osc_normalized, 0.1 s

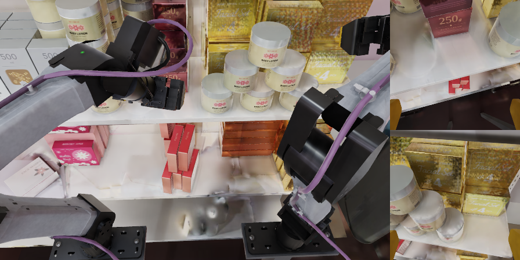R 247 -347 287, 89 16 -42, 17 -99 -1, 93. L 248 82 147, 68 -17 -71, -25 -97 0, 92. Camera -245 8 567, 67 -2 -75, -4 -100 0

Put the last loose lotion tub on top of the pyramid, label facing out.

done
